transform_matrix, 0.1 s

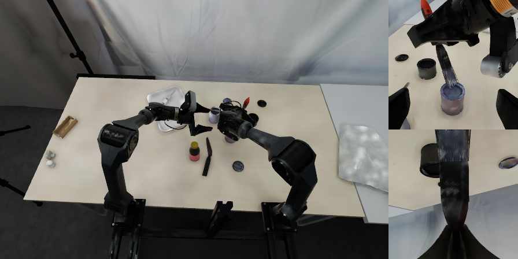R 403 -156 178, 65 -43 -63, 56 83 1, 6. L 352 -7 186, 11 -96 -27, -99 -12 1, 87. Camera -148 30 931, 52 2 -86, 4 -100 0
right matrix: -0.516 0.557 0.650 0.403 0.354 0.830 -0.430 -0.156 -0.780 0.008 -0.626 0.178; gripper: 0.006
left matrix: 0.042 -0.993 0.111 0.352 -0.270 -0.118 -0.956 -0.007 0.962 0.010 -0.273 0.186; gripper: 0.087

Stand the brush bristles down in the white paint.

right matrix: -0.514 0.559 0.651 0.402 0.358 0.829 -0.429 -0.156 -0.779 0.012 -0.626 0.172; gripper: 0.000
left matrix: 0.043 -0.993 0.111 0.352 -0.270 -0.119 -0.956 -0.007 0.962 0.012 -0.273 0.186; gripper: 0.088
